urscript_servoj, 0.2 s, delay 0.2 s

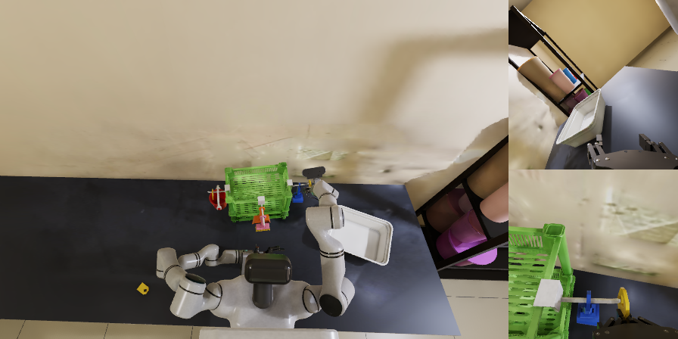R joints 126 70 112 -82 44 -21 132, 521 -236 264, 53 0 -85, 17 -98 10, 5. L joints -27 -93 158 84 2 28 6, 216 -88 148, 9 -97 -22, -75 8 -66, 63. Camera -126 14 1422, 54 2 -84, 3 -100 -1
servoj([2.1929, 1.2221, 1.9620, -1.4308, 0.7615, -0.3719, 2.3051]) # right
rq_move(237) # right
servoj([-0.4695, -1.6300, 2.7636, 1.4738, 0.0392, 0.4960, 0.1074]) # left
rq_move(4) # left

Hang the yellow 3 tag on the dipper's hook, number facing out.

servoj([2.2049, 1.2383, 1.9696, -1.4426, 0.7698, -0.3554, 2.3145]) # right
rq_move(255) # right
rq_move(0) # left
